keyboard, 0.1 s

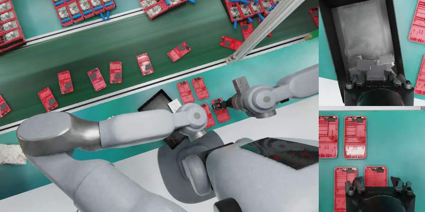R 303 783 162, -6 99 16, 95 1 30, 73. L 90 766 44, 0 100 -1, 86 0 52, 43. Camera 805, 0 98 19, 100 0 0

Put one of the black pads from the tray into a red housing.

R> d12 r16 w14 i3 q2 j1 z17 L> d5 r25 w4 x9
